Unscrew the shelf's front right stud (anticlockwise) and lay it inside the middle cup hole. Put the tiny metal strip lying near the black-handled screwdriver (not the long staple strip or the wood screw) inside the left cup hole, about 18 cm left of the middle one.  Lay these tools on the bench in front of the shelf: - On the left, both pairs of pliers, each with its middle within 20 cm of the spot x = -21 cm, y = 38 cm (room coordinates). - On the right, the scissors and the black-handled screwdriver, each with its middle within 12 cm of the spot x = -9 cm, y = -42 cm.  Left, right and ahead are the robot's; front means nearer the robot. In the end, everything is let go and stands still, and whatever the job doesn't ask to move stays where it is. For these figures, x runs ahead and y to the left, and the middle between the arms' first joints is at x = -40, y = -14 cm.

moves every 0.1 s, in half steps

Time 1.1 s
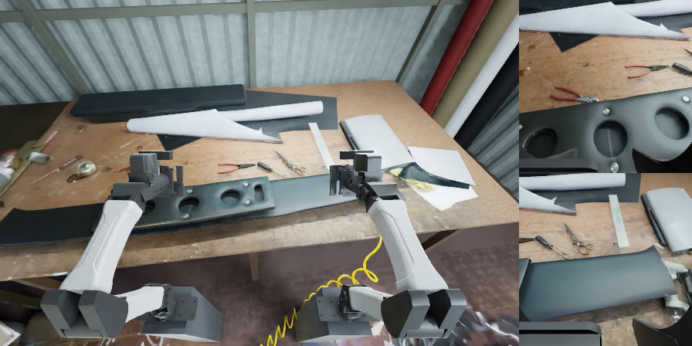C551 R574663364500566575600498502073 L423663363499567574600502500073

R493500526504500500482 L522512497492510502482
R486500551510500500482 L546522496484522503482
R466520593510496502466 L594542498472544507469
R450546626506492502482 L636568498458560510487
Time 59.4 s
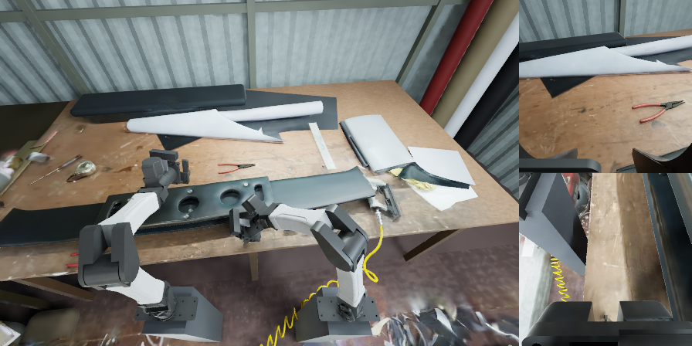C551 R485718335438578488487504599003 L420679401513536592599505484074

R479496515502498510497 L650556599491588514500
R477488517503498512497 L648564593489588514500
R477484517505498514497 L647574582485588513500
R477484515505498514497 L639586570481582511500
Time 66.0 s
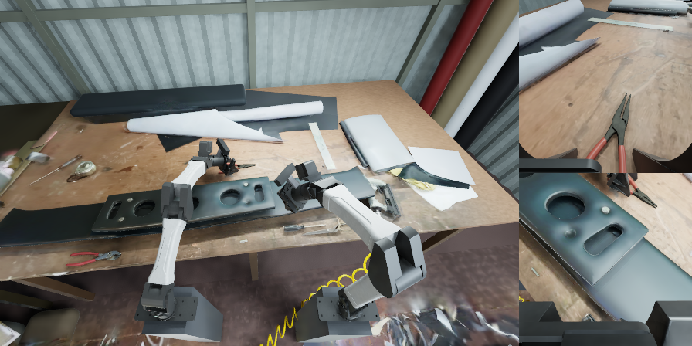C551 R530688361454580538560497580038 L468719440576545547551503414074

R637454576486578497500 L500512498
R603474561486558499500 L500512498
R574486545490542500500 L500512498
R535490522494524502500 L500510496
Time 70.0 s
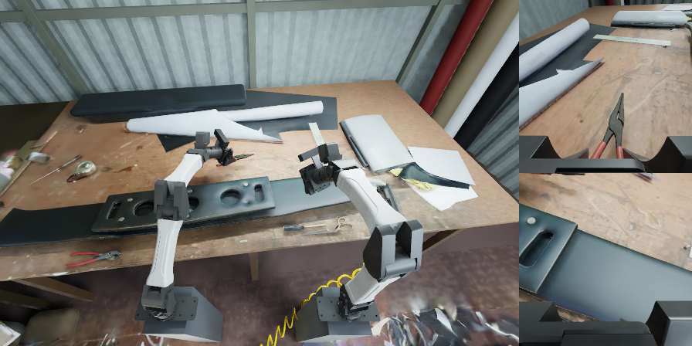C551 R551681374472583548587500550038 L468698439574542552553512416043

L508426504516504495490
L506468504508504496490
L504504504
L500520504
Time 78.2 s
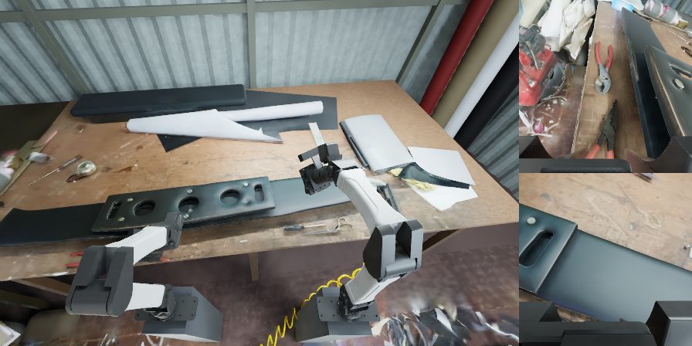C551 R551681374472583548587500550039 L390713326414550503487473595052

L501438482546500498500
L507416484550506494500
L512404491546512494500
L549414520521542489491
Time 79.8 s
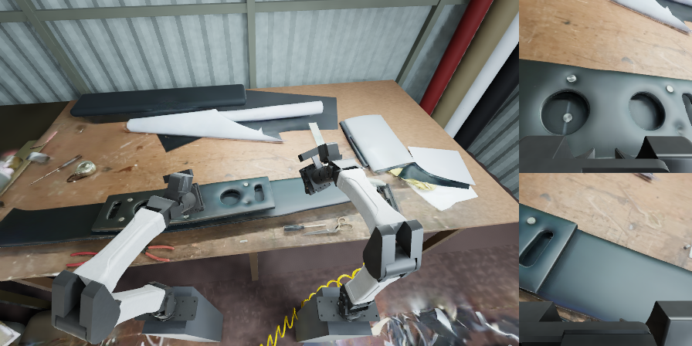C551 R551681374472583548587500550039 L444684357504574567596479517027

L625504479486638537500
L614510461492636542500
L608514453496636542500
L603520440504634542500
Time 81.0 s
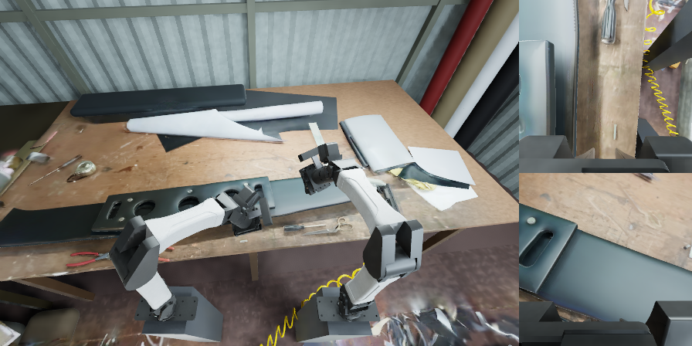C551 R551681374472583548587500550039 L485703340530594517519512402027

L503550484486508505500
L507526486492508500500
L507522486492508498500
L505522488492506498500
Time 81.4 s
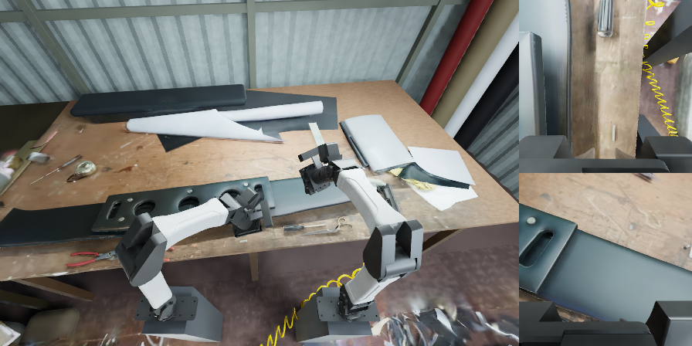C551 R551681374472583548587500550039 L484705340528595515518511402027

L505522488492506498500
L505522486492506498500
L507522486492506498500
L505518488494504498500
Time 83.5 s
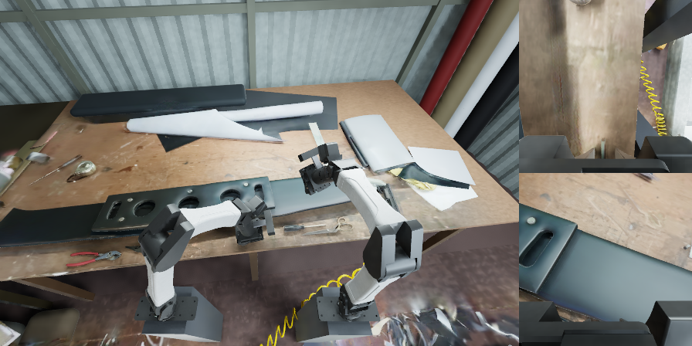C551 R551681374472583548587500550039 L484720337519598502514499401027

L512506507
L512506507
L512506507
L512506507
L512506507
L512506507
L512506507
L512506507
L512506507500502500473
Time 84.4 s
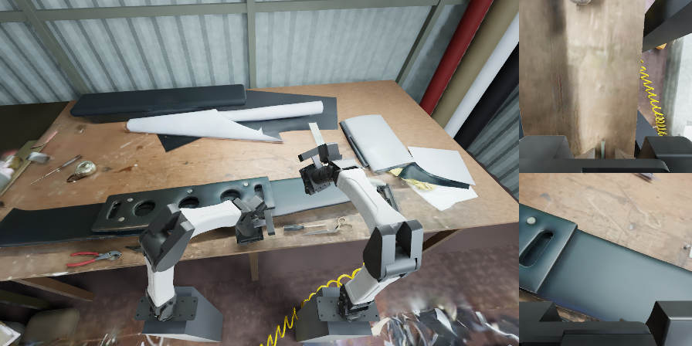C551 R551681374472583548587500550039 L484720337519598502514499401021

L512506507500502500473
L510506500498500500486
L508506492
L508506492
L508506492
L512494497496500496498
L514482499500500494498
L520450503507500486498
L528420509515500479498
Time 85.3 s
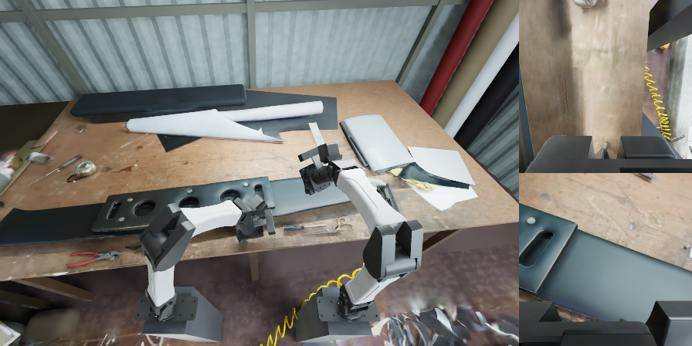C551 R551681374472583548587500550039 L484720339519598504513501401003

L526376509523500467498
L520338507534500459498
L506346496532500463498
L495374488525498469498
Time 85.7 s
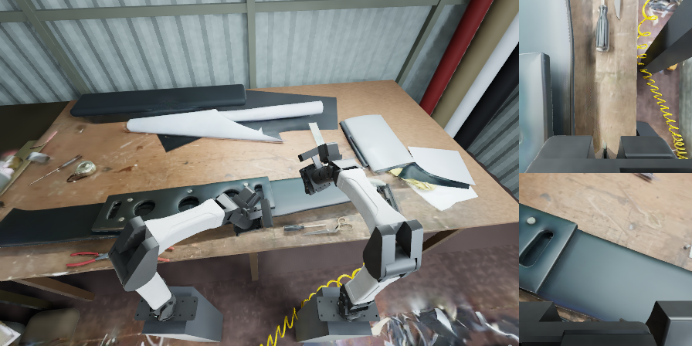C551 R551681374472583548587500550039 L487698340537591519514515402003

L491432486513498485498
L491472486502498494498
L494490490
L494492490
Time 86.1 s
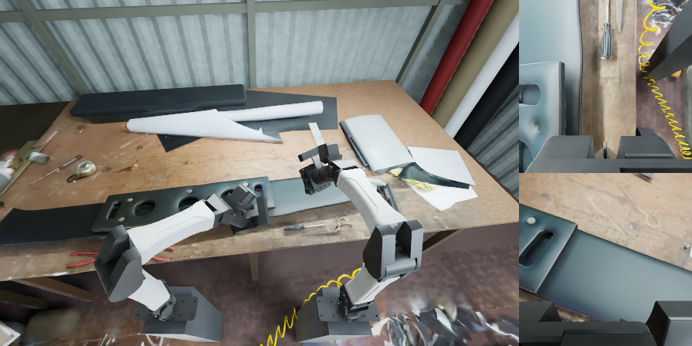C551 R551681374472583548587500550039 L487694340541588522515518403003

L494492490
L494492490
L496492490
L496490492
L496490492
L496494494
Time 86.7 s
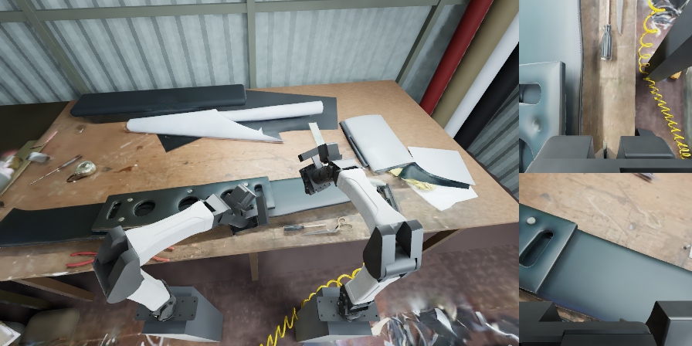C551 R551681374472583548587500550039 L487692339542588523516518403003

L496498494
L496502494
L496502496
hold
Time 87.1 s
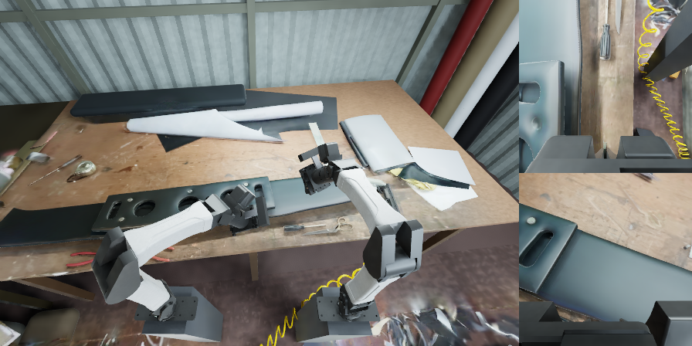C551 R551681374472583548587500550039 L486692338542588522516517403003

hold
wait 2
L500494502502502498498
L500488502504502498498
L486476507506498494498
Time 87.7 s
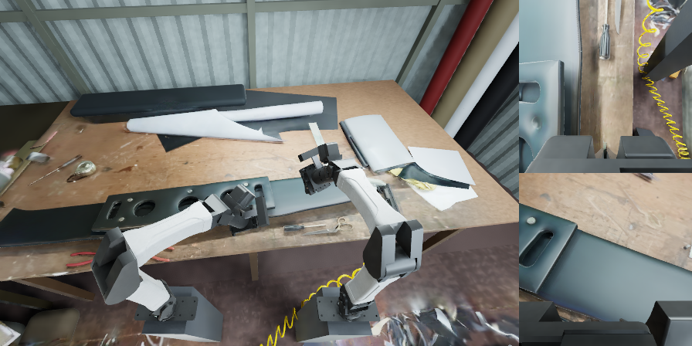C551 R551681374472583548587500550039 L486692338542588522516517403003

L471464513508494492498
L428464533506482494498
L392470553504472498498
L351486572500460502498
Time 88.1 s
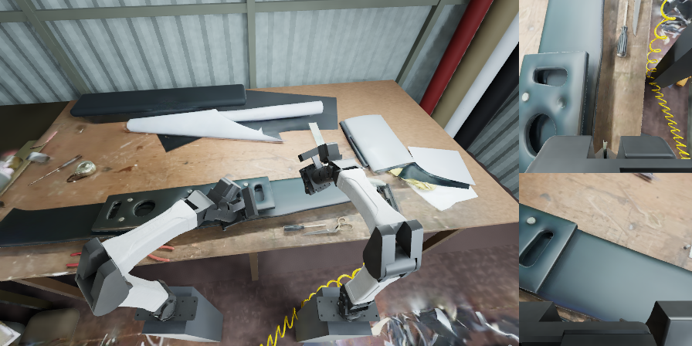C551 R551681374472583548587500550039 L479686342544585529525519405003

L335498573496456506498
L329504567494456506498
L329504563494456506498
L327502555496456504498
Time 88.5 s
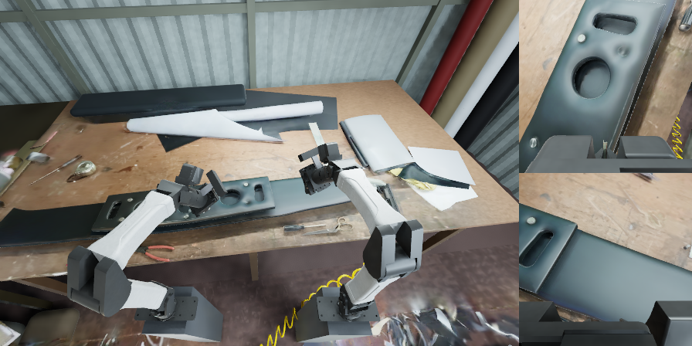C551 R551681374472583548587500550039 L446685355531587540556517419003

L328500553496456504498
L326502548496456502498
L324504546498456502498
L320508538498456502498
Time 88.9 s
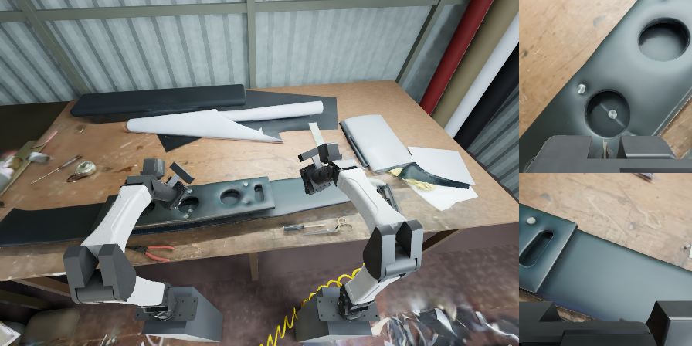C551 R551681374472583548587500550039 L416686360517588544578515439003

L319508530496454502498
L327516524494458502498
L337524521492460500498
L379548515486474495498
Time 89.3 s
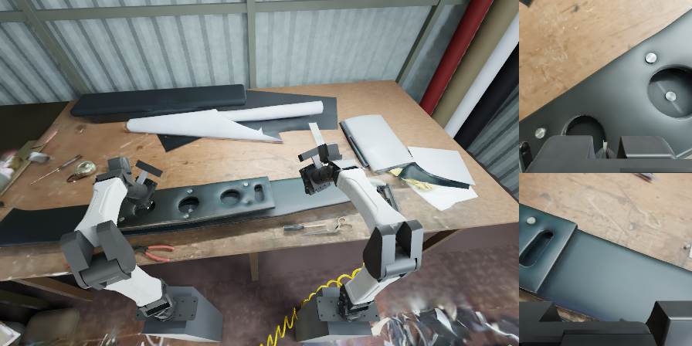C551 R551681374472583548587500550039 L391689362506590544591513460003

L417570514482484493498
L457582512478496491498
L479582513478500491498
L485562515484502493498
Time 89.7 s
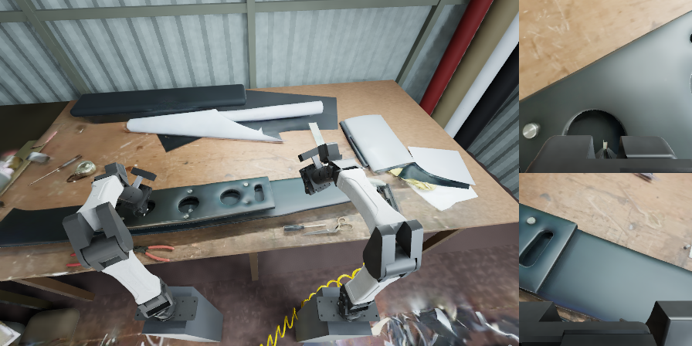C551 R551681374472583548587500550039 L382703361509594532594502467003

L485546515490502496498
L485528515494502498498
L485520517
L485516515
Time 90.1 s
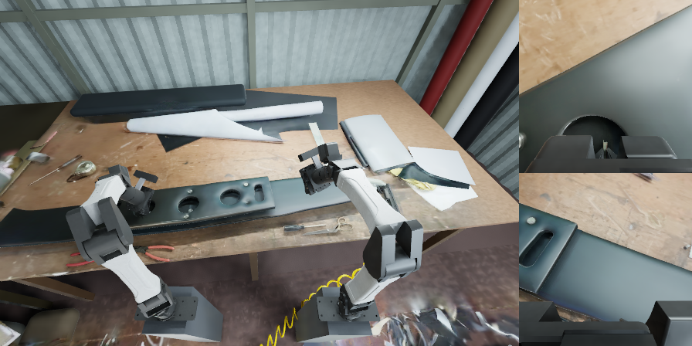C551 R551681374472583548587500550039 L382707361511595528594499467003

L485512515
L485512515
L487512515
L485512515
L485512515
L489508514
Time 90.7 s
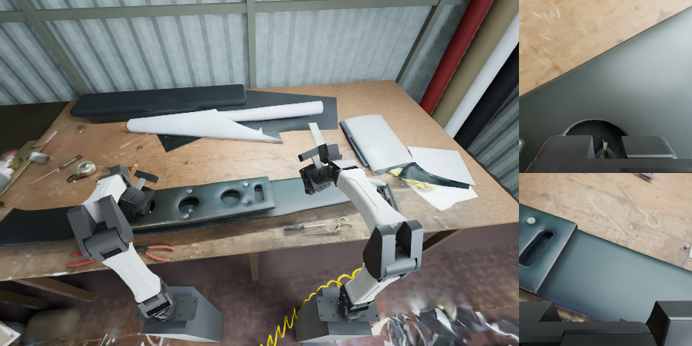C551 R551681374472583548587500550039 L382708362512596527594498467003

L494500510
L494496508
L496496506
L496498504
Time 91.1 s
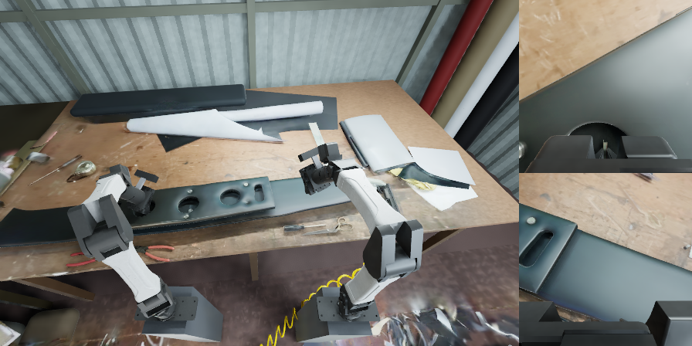C551 R551681374472583548587500550039 L381708363511596527594498466003

L498500504
hold
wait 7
L498498502502500500514
L498496502502500500510
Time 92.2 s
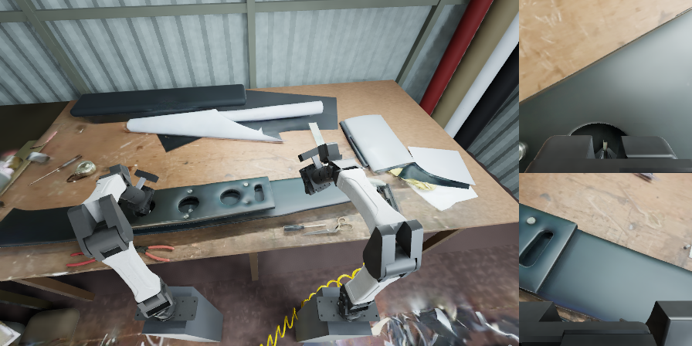C551 R551681374472583548587500550039 L381708363511595527594499466011

L500496500500500500509
L498496500500500500495
L498484500504500502500
L500476498506500502500
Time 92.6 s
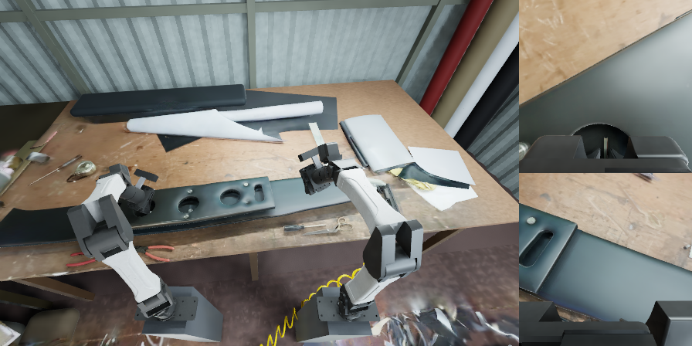C551 R551681374472583548587500550039 L381708364511595528594499466013

L502438492514500507500
L505398486524502511500
L507356468527502515516
L510338446527502515516
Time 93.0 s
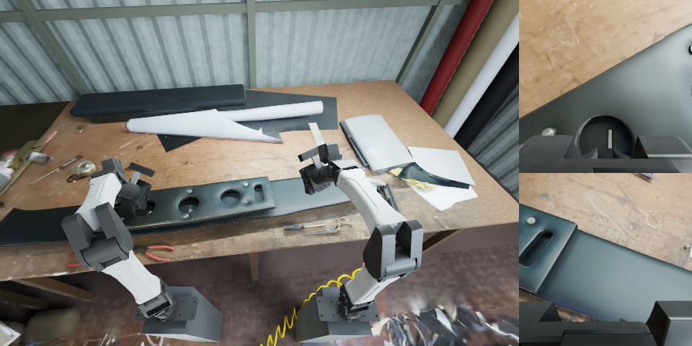C551 R551681374472583548587500550039 L380694364505591541593510466026

L509372438516500509520
L505412438506498504509
L504460452498500500507
L512488460492502496500
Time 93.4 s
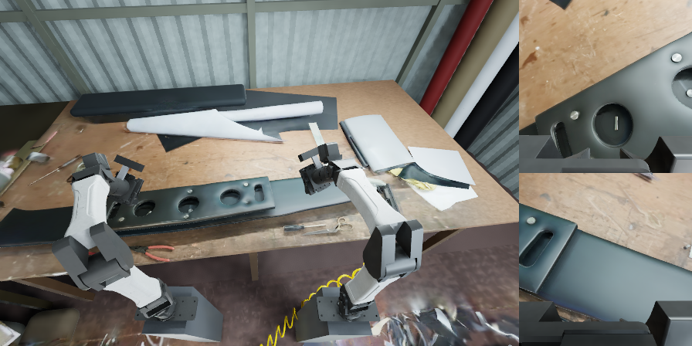C551 R551681374472583548587500550039 L379679361500587549593518468040

L515496467492502496500
L515494471492502496500
L513494473494502498500
L513492473494500498500
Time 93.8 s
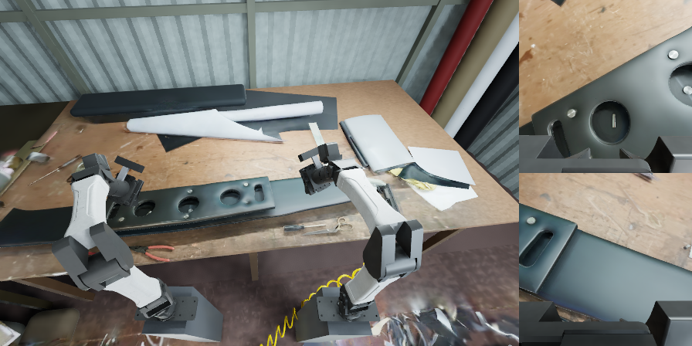C551 R551681374472583548587500550039 L379680359501588547593516467039

L511492476
L509492482
L505496488
L502502494
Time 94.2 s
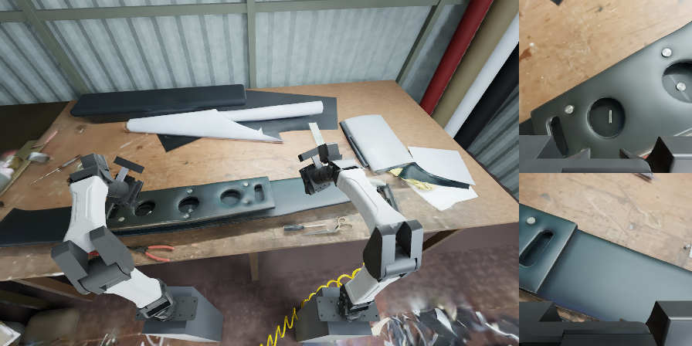C551 R551681374472583548587500550039 L381678357501588547593516467039

L500506496
L498506498
L498506500
L498506500
L500506500
L500506500
L500506500
L500506500
L500506500
hold
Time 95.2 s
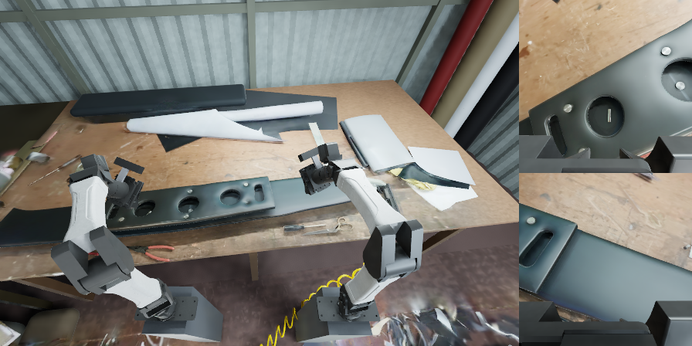C551 R551681374472583548587500550039 L381679356502589546593515467039

hold
hold
hold
hold
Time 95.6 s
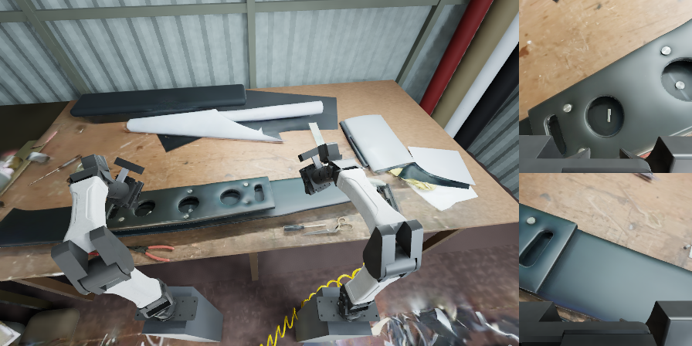C551 R551681374472583548587500550039 L381679356502589546593515467039

hold
hold
hold
hold
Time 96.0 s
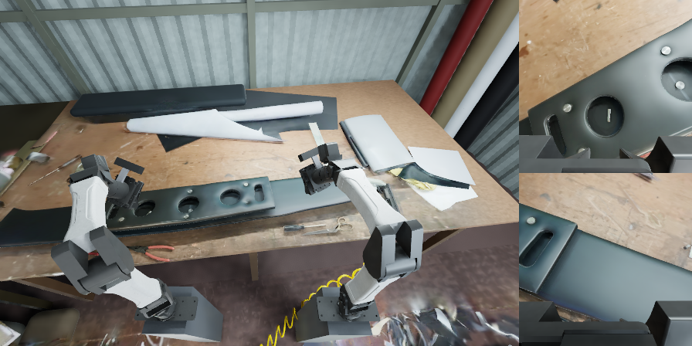C551 R551681374472583548587500550039 L381679356502589546593515467039

hold
hold
hold
hold
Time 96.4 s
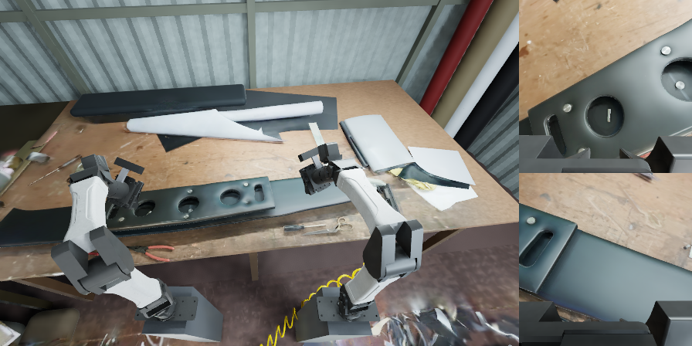C551 R551681374472583548587500550039 L381679356502589546593515467039

done
